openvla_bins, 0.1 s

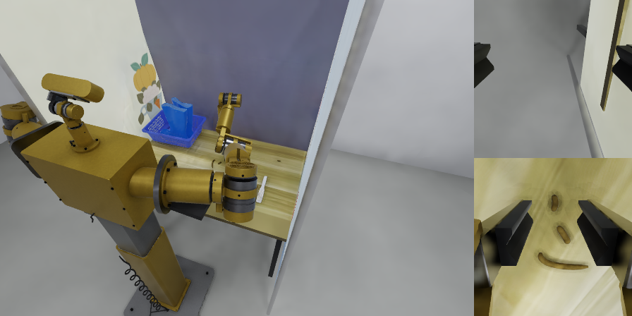R -69 -14 1384, 1 72 69, 15 68 -72, 40. L -761 -123 1332, -1 74 68, 94 23 -24, 91. Camera 995, 0 -72 -69

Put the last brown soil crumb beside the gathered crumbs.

129 128 128 128 128 128 116 128 128 128 128 128 128 255
